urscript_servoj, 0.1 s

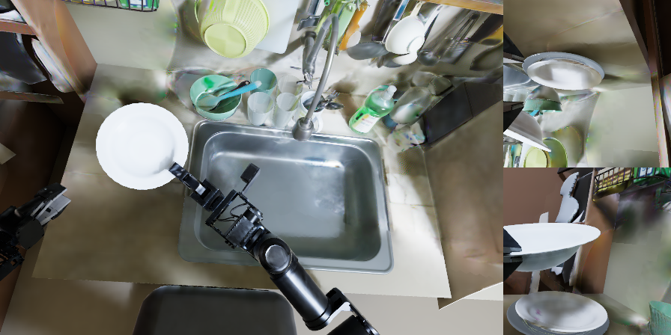R joints -4 -17 39 -113 -98 14 -15, 405 121 162, 57 82 -3, 13 -13 -98, 3. L joints 61 37 45 -127 143 28 13, 320 370 150, 86 -38 -35, 32 -13 94, 40. Camera 150 3 847, 38 -8 -92, 7 -99 12
servoj([-0.0740, -0.2930, 0.6795, -1.9777, -1.7109, 0.2390, -0.2533]) # right
rq_move(247) # right
servoj([1.0603, 0.6467, 0.7809, -2.2243, 2.4906, 0.4939, 0.2214]) # left
rq_move(160) # left

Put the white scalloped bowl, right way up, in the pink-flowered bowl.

servoj([-0.2995, -0.2715, 0.8041, -1.8056, -1.8985, 0.2168, -0.3291]) # right
rq_move(255) # right
